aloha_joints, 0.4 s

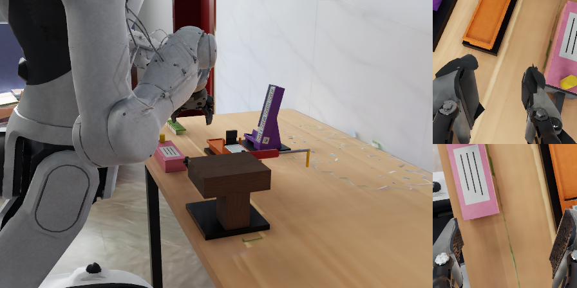R joints -82 -66 49 -128 -63 -25 75, 247 33 147, 16 62 -77, 97 -22 3, 83. L joints 109 -31 -89 -103 69 -54 9, 295 250 141, 26 -82 -51, -95 -30 0, 36. Camera -75 -1043 442, 33 89 -31, 94 -34 0
[1.899, -0.542, -1.558, -1.799, 1.199, -0.945, 0.151, 0.30, -1.426, -1.157, 0.860, -2.239, -1.098, -0.438, 1.315, 0.69]

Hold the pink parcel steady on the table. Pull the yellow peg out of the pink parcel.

[1.893, -0.446, -1.417, -1.791, 1.420, -0.917, 0.420, 0.30, -1.310, -1.200, 0.691, -2.138, -1.068, -0.463, 1.319, 0.68]
